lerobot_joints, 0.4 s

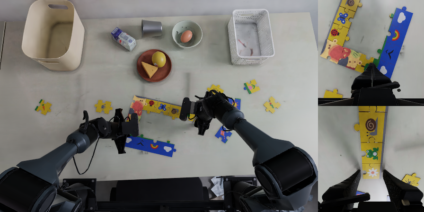R joints 26 109 -57 0 44 -51, 287 -165 20, 0 -1 -100, 97 -24 0, 60. L joints -25 103 -38 -44 27 98, 228 119 15, 5 -35 -94, -100 -9 -1, 0. Camera 156 7 834, 21 -1 -98, -1 -100 0
{"right_j1.pos": 25.9, "right_j2.pos": 109.4, "right_j3.pos": -57.2, "right_j4.pos": 0.4, "right_j5.pos": 43.5, "right_j6.pos": -50.8, "right_grip.pos": 60, "left_j1.pos": -25.2, "left_j2.pos": 102.6, "left_j3.pos": -37.7, "left_j4.pos": -43.5, "left_j5.pos": 27.0, "left_j6.pos": 97.6, "left_grip.pos": 0}

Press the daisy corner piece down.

{"right_j1.pos": 26.2, "right_j2.pos": 108.6, "right_j3.pos": -58.5, "right_j4.pos": 0.5, "right_j5.pos": 45.4, "right_j6.pos": -50.5, "right_grip.pos": 20, "left_j1.pos": -25.2, "left_j2.pos": 103.4, "left_j3.pos": -37.9, "left_j4.pos": -42.1, "left_j5.pos": 27.5, "left_j6.pos": 96.7, "left_grip.pos": 0}
